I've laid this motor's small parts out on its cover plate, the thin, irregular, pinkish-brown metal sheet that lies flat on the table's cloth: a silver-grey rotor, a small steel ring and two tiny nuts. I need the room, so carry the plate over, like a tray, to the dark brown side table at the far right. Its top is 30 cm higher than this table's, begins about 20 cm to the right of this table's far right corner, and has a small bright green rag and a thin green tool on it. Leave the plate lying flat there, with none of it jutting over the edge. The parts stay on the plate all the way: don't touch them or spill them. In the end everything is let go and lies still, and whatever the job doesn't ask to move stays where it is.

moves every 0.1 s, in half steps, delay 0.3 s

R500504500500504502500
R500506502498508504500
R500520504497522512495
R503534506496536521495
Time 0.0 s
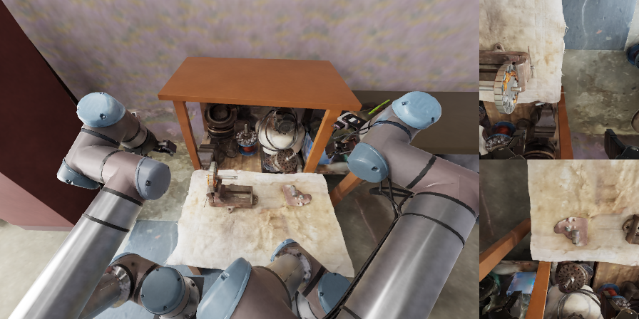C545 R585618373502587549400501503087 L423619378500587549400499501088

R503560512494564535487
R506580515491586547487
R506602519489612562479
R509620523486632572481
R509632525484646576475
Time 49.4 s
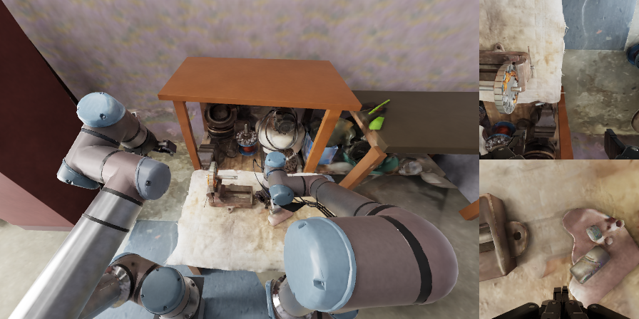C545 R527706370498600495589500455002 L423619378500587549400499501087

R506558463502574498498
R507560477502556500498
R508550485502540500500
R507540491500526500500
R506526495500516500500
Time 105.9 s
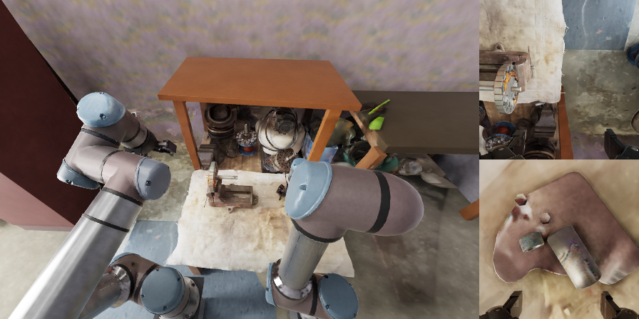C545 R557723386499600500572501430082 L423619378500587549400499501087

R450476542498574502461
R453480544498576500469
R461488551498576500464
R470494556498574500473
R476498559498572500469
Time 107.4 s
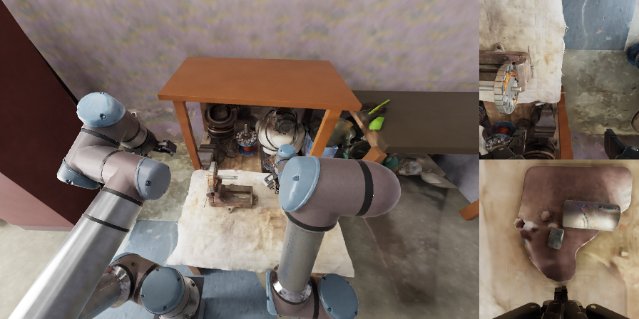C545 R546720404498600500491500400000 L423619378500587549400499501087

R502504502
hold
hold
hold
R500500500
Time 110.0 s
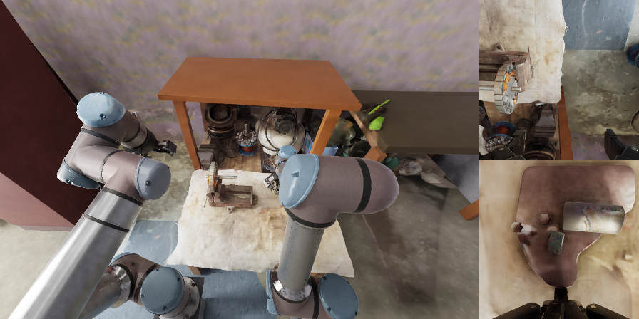C545 R547721404498600500490499401000 L423619378500587549400499501087

R508498499
R508498499502502500500
R508500499
R508500499
R508500499500504500500
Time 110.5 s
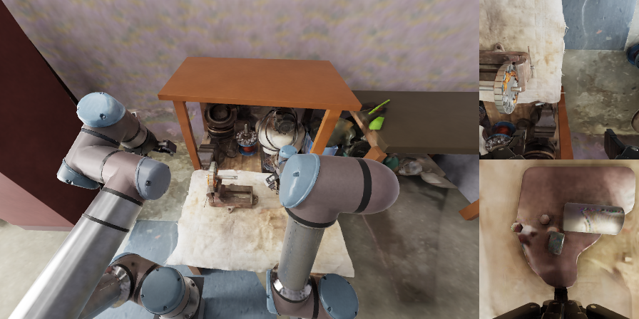C545 R548721404498600500489499401000 L423619378500587549400499501087

R508500499
R506500499
R508500499
R508498499
R508498499
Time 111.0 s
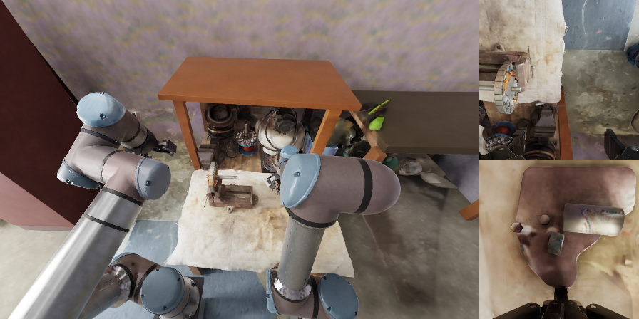C545 R549721403498600500488500401000 L423619378500587549400499501087

R508498499
R508500499
R508500499500502500500
R508500499
R506500499
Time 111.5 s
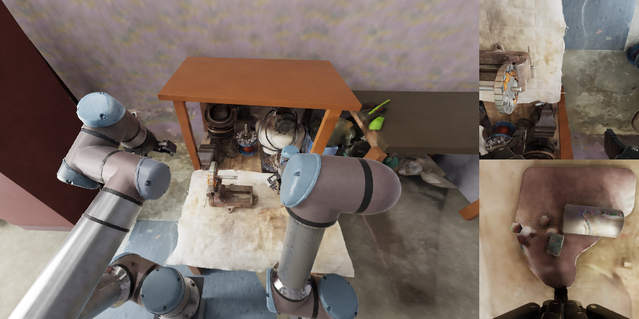C545 R550721403498600500487500401000 L423619378500587549400499501087

R506500499
hold
hold
hold
hold
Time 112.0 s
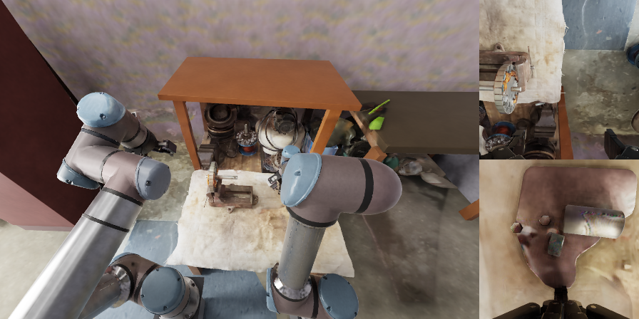C545 R551721403498600500486499401000 L423619378500587549400499501087

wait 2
R498500500
R496500500
R494500503500508500500
R493500507500516500500
R496500515500534500500
R498500522500548500500
R503500526500560500500
R505500528500566500500
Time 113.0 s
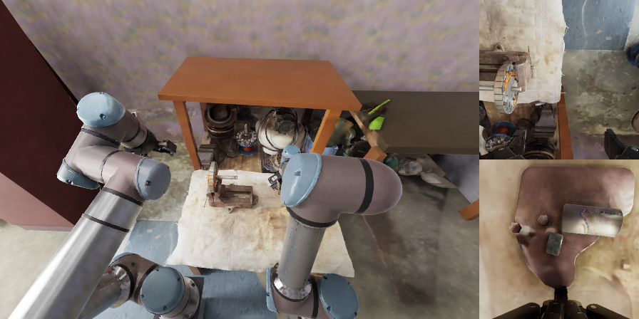C545 R551721403498600500482500402000 L423619378500587549400499501087

R505500526500558500500
R504502522500548500500
R504502516500532500500
R501502510500520500500
R501502506500510500500
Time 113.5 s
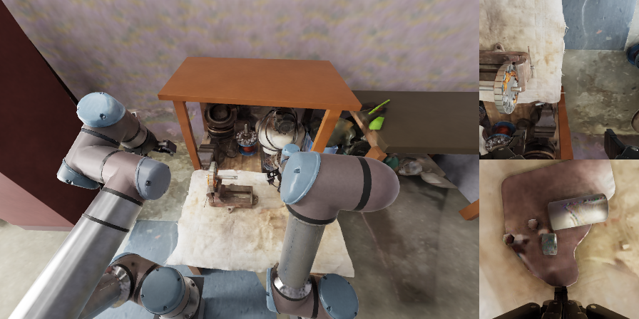C545 R551721407498600501454500411000 L423619378500587549400499501087

hold
hold
R502500502
hold
hold
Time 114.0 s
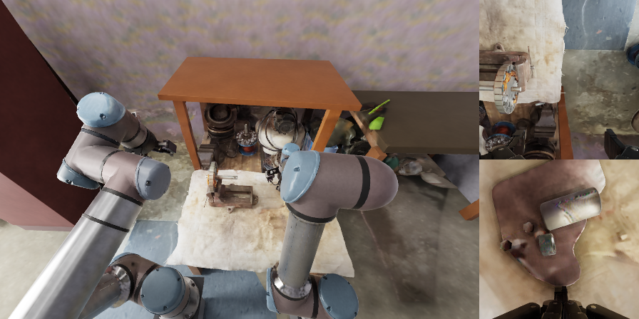C545 R551721408498600501446500416000 L423619378500587549400499501087

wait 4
R502500498
R504500496
R504500496
R504500496
R504500496
R506500495
R506500495
R506500495
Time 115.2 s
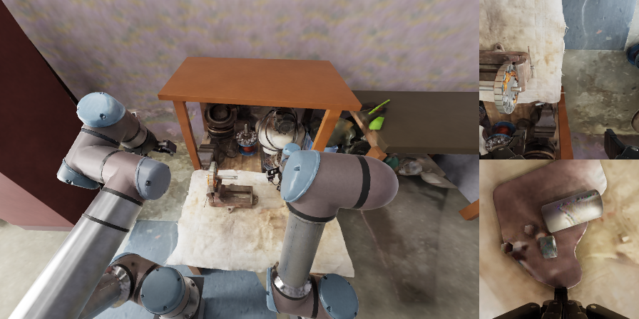C545 R552721408498600501446500416000 L423619378500587549400499501087

R506500495
R506500495
R506500497
R504500498
R504500498
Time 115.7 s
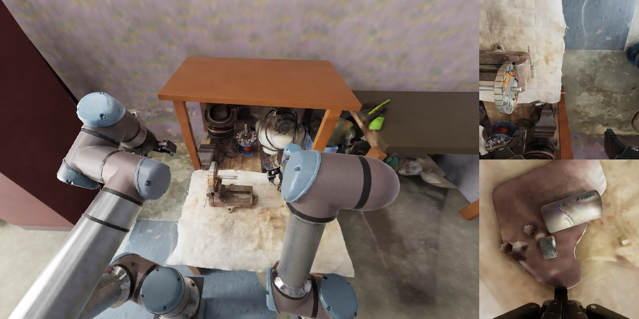C545 R553721407498600501446500416000 L423619378500587549400499501087

R506500497
R506500495
R506500497
R506500497
R506500497
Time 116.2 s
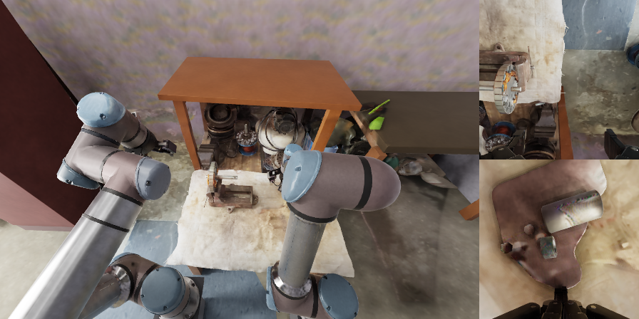C545 R554721407498600501446500416000 L423619378500587549400499501087

R506500495
R504500498
R504500496
R504500496
R506500495500502500500
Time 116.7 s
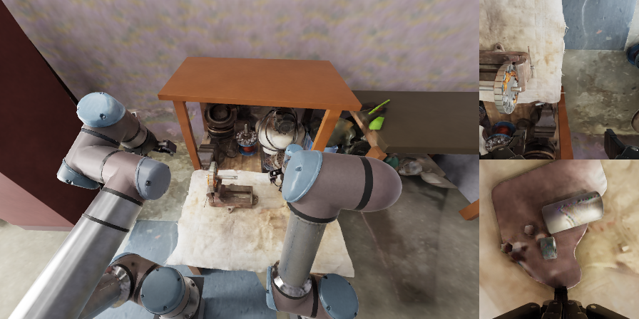C545 R555721406498600501446500416000 L423619378500587549400499501087

R504500498
hold
hold
hold
hold
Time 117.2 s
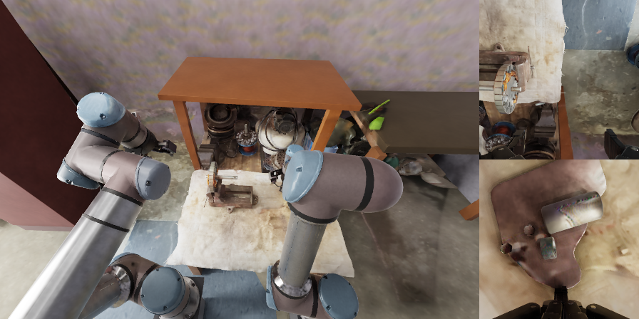C545 R556721406498600501446500416000 L423619378500587549400499501087

R502500498
R504500498
R506500497
R506500497
R506500497
R506500495
R506500495
R506500495
R506500497
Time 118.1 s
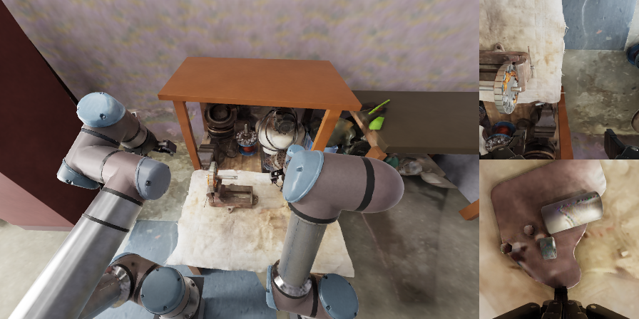C545 R557721405498600501445500416000 L423619378500587549400499501087

R506500497
R508500497
R506500497
R506500495
R506500495
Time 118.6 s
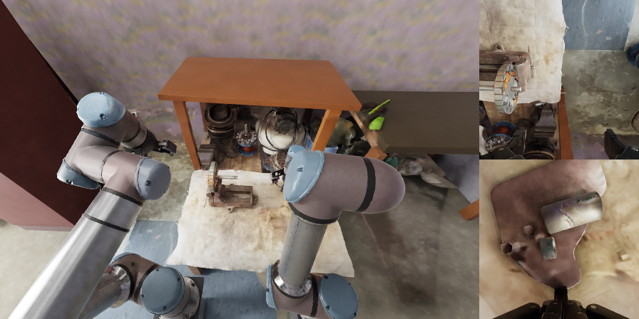C545 R557721405498600501445500416000 L423619378500587549400499501087

R506500495
R506500497
R506500497
R506500497
R508500495
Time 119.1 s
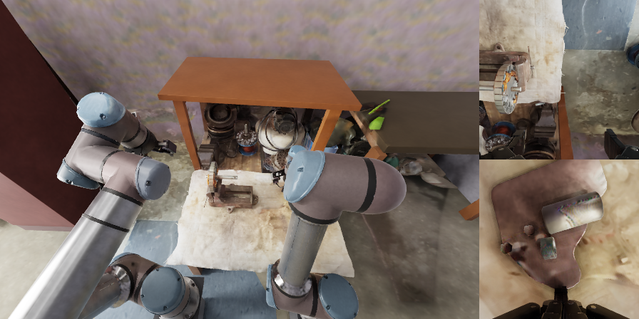C545 R558721404498600501445500416000 L423619378500587549400499501087

R506500497
R506500495
R506500495
R508500495
R506500497
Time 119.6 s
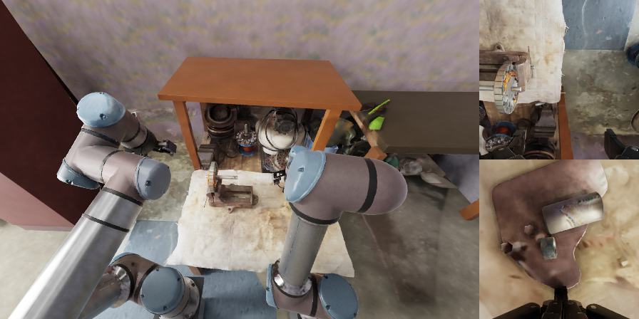C545 R559721404498600501445500416000 L423619378500587549400499501087

R506500497
R506500497
R508500495
R506500497
R506500495
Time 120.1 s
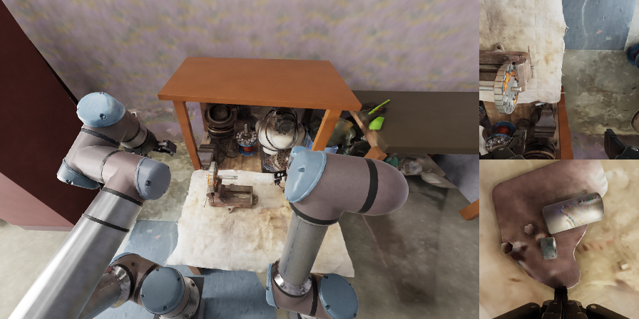C545 R560721403498600501445500416000 L423619378500587549400499501087

R506500497
R508500495
R506500497
R506500497
R506500497
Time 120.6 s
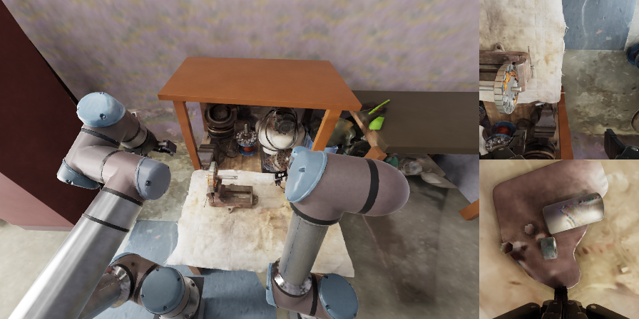C545 R561721403498600501445500416000 L423619378500587549400499501087

R508500495
R506500495
R506500497
hold
hold
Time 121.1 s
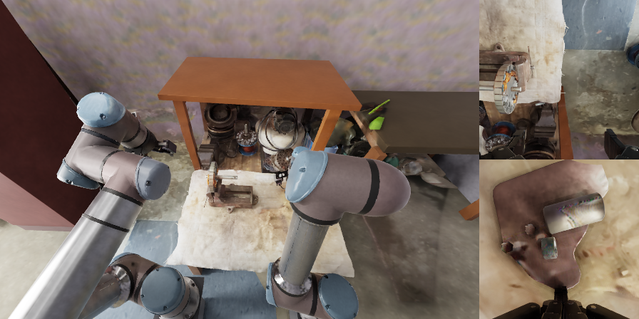C545 R562721402498600501445500416000 L423619378500587549400499501087

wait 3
R502500498
hold
R504500498
R506500495
R506500497
R506500497
R506500497
R506500495
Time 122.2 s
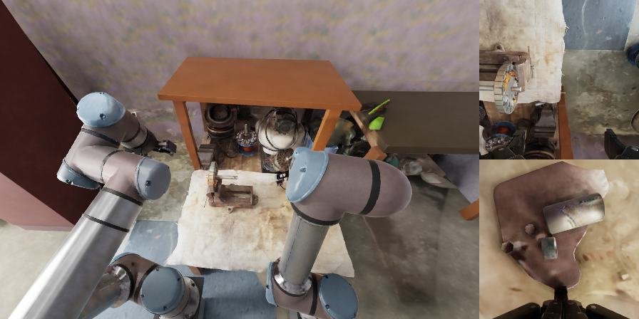C545 R563721401498600501446500416000 L423619378500587549400499501087

R506500495
R506500497
R506500497
R506500497
R506500497
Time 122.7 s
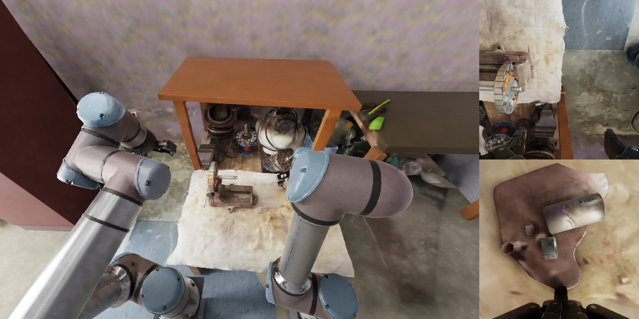C545 R564721401498600501446500416000 L423619378500587549400499501087

R506500495
R504500498
R504500496
R506500497
R506500495
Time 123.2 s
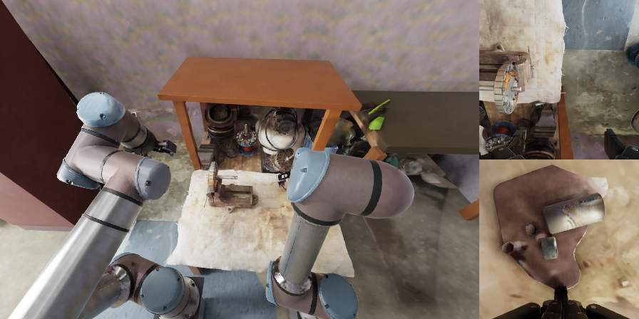C545 R565721400498600501446500416000 L423619378500587549400499501087

R506500495
R506500497
R506500497
R506500497
R506500497
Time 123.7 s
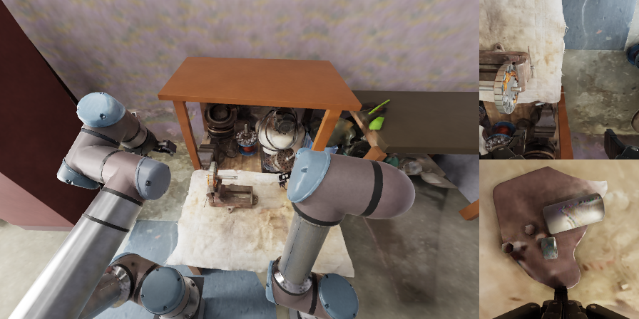C545 R566721400498600501446500416000 L423619378500587549400499501087

R506500495
R504500498
R504500498
R506500497
R506500497
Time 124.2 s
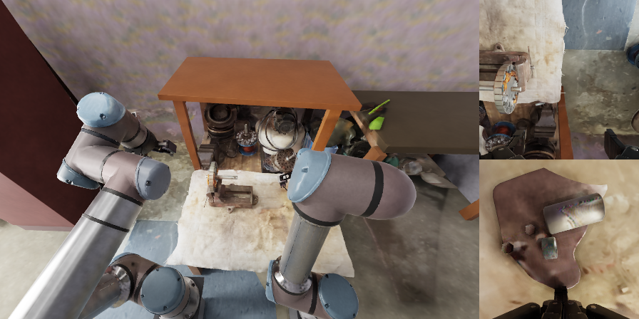C545 R566721399498600501446500416000 L423619378500587549400499501087

R506500495
R506500497
R506500497
R506500497
R506500495
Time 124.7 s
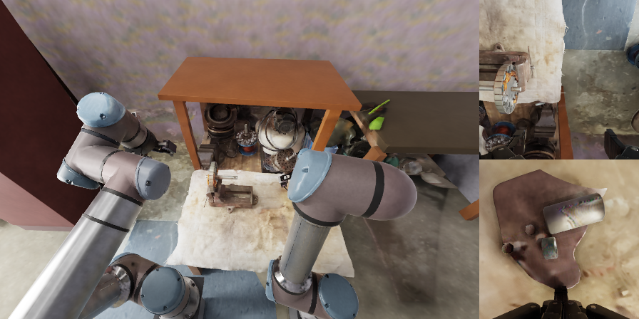C545 R567721399498600501446500416000 L423619378500587549400499501087

R506500495
R504500498
R504500498
R506500497
R506500497
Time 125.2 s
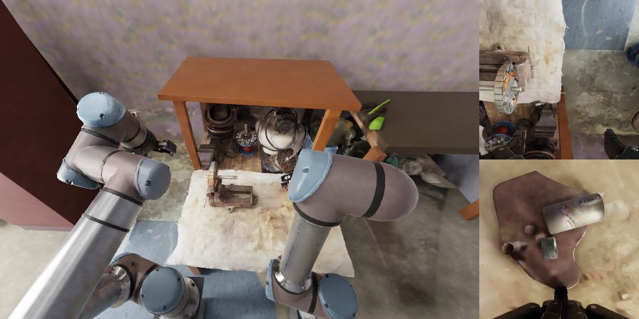C545 R568721398498600501446500416000 L423619378500587549400499501087

R506500495
R506500497
R506500497
R506500497
R506500497
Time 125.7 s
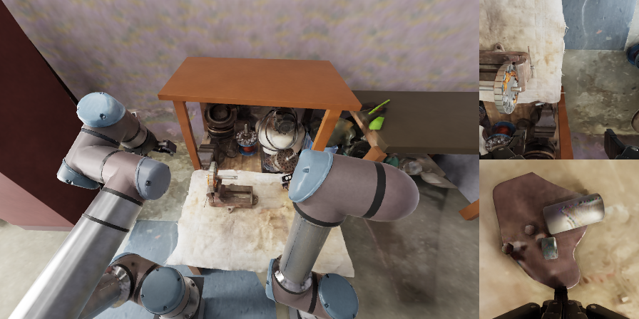C545 R569721398498600501446500416000 L423619378500587549400499501087

R506500495
R504500498
R504500498
R504500498
R506500497
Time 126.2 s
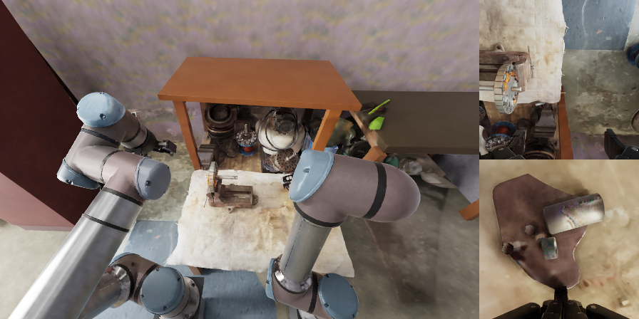C545 R570721397498600501446500416000 L423619378500587549400499501087

R506500495
R506500497
R506500497
R506500497
R506500497
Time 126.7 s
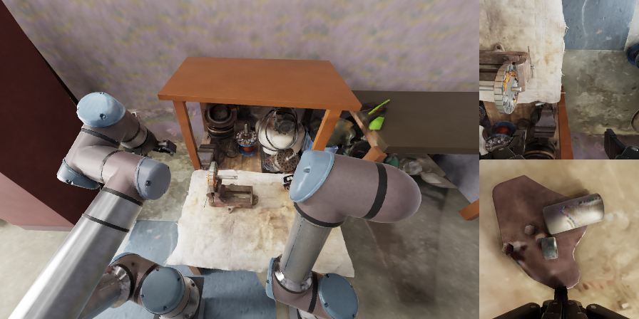C545 R571721397498600501446500416000 L423619378500587549400499501087

R506500495
R504500498
hold
hold
hold
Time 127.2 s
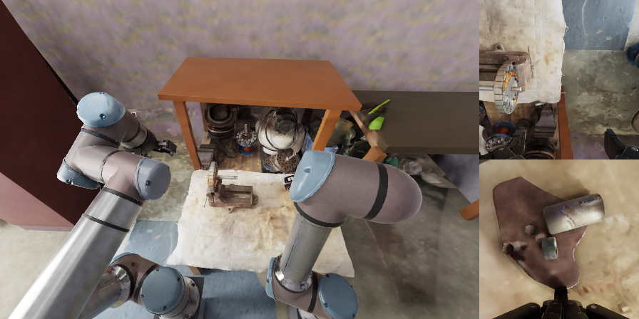C545 R572721396498600501446500416000 L423619378500587549400499501087

hold
R502500498
R504500498
R506500497
R506500495
R504500498
R504500498
R506500497
R506500495
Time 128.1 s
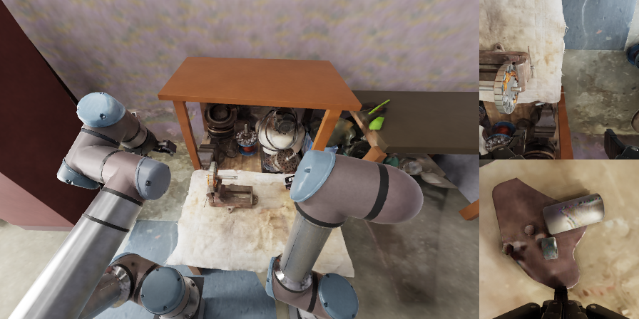C545 R573721396498600501446500416000 L423619378500587549400499501087

R508500495
R506500497
R506500497
R506500497
R506500495
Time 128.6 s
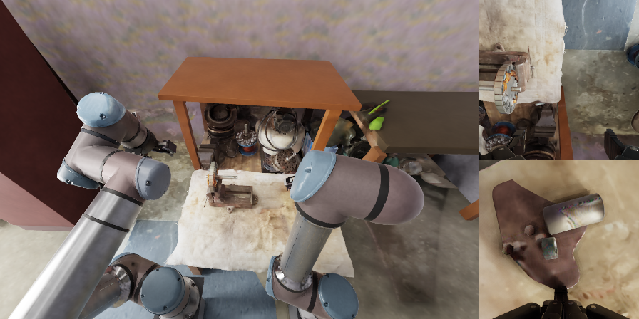C545 R573721395498600501446500416000 L423619378500587549400499501087

R506500495
R504500498
R504500498
R506500497
R506500495
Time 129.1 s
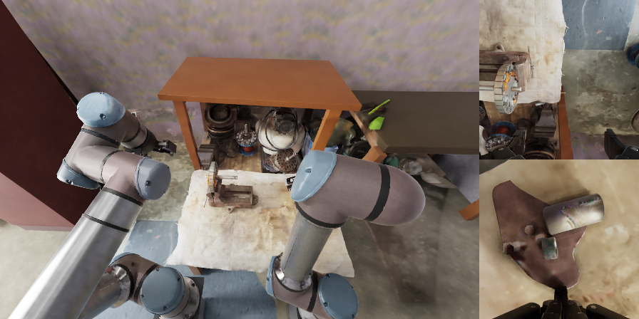C545 R574721394498600501446500416000 L423619378500587549400499501087

R506500495
R504500498
R506500497
R506500497
R506500497
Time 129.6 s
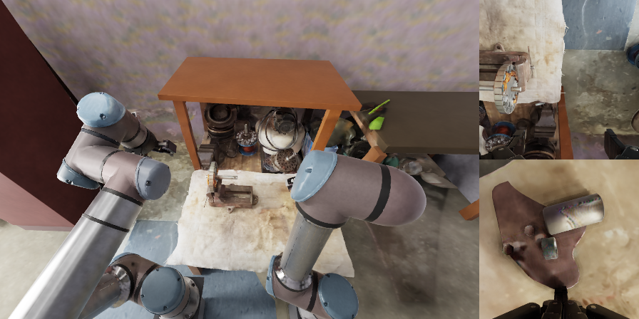C545 R575721394498600501446500416000 L423619378500587549400499501087

R506500495
R504500498
R506500497
R506500497
R506500497
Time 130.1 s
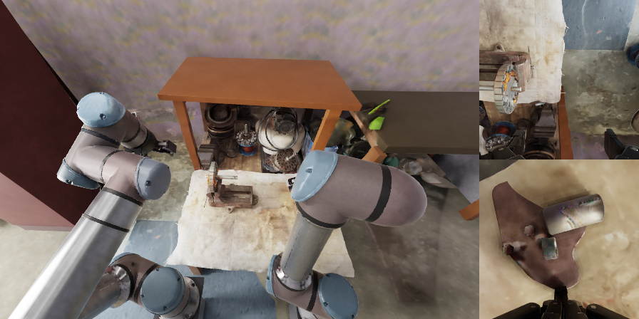C545 R576721393498600501446500416000 L423619378500587549400499501087

R506500495
R504500498
R506500495
R506500497
R506500495
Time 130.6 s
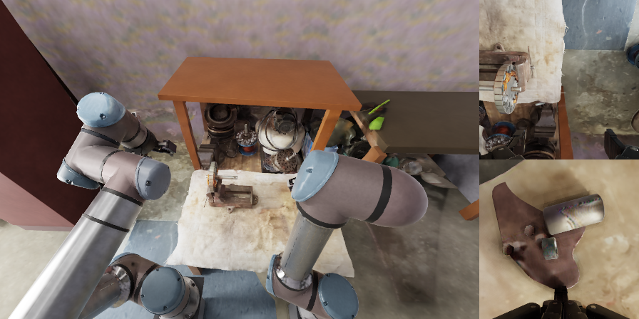C545 R577721393498600501446500416000 L423619378500587549400499501087

R506500495
R504500498
R506500497
R506500497
R506500497
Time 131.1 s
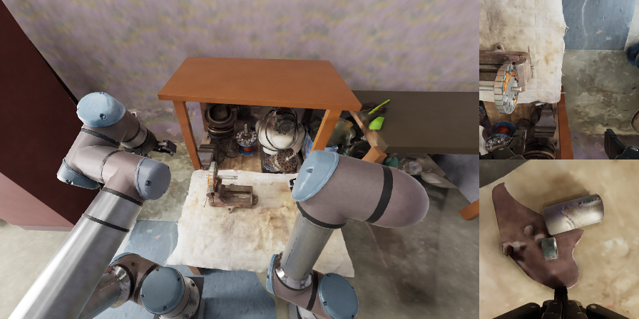C545 R578721392498600501446500416000 L423619378500587549400499501087

R506500497
R506500497
R506500497
R506500495
R506500495
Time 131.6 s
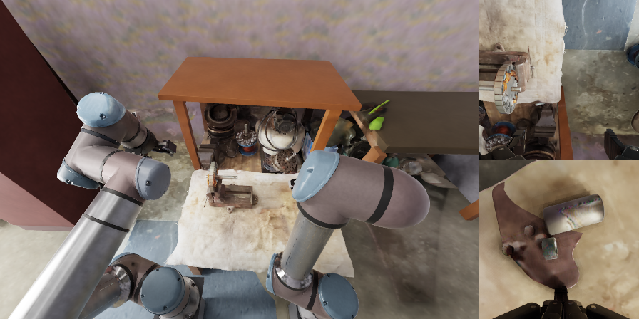C545 R578721392498600501446500416000 L423619378500587549400499501087

R506500495
R504500498
R506500497
R506500497
R506500497
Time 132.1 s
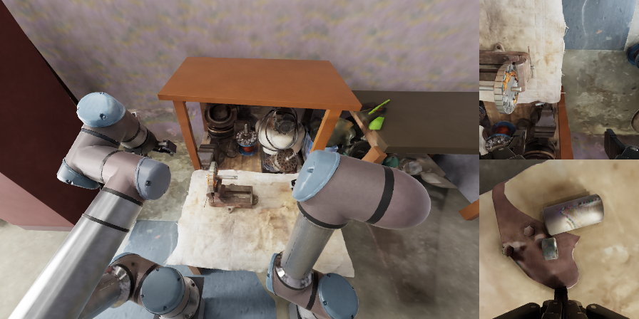C545 R579721391498600501446500416000 L423619378500587549400499501087

R506500495
R504500498
R504500498
hold
hold
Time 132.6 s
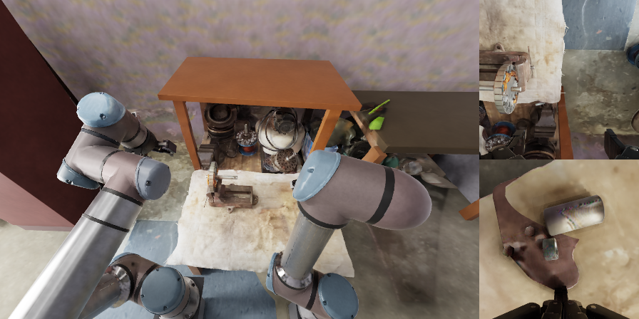C545 R580721391498600501446500416000 L423619378500587549400499501087

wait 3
R500500498
R502500498
R504500496
R506502495
R508502495
R508502495
R508500497
R508500495
R500500500
R500500500
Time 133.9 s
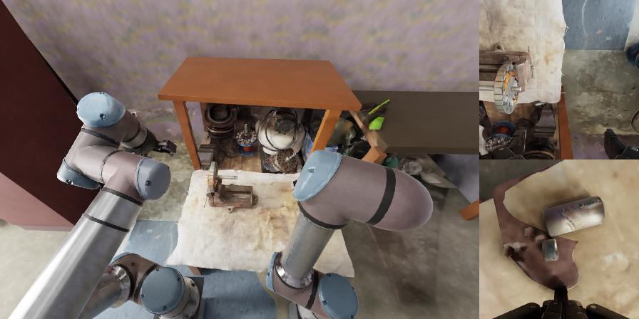C545 R581721390498600501446500416000 L423619378500587549400499501087

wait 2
R496500502
R492500505
R492500505
R492500505
R497500506
R496500504
R498500504
